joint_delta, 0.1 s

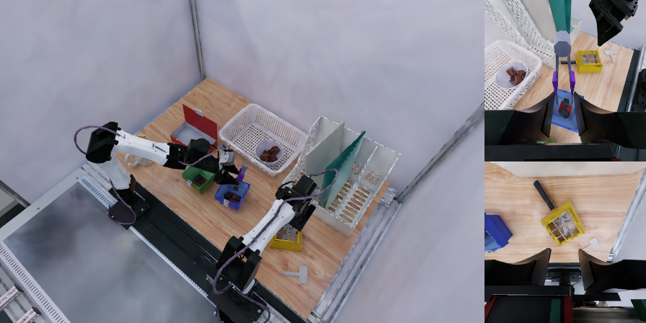R joints 0 82 72 -60 0 0, 287 -306 163, 34 0 -94, -1 -100 0, 59. L joints -47 87 55 13 11 6, 295 -52 193, 48 -81 -34, -86 -51 -2, 36. Camera -169 -454 1235, 43 35 -84, 63 -78 0

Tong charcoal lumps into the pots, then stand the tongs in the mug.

R500500500500500500501 L507393539284429515498
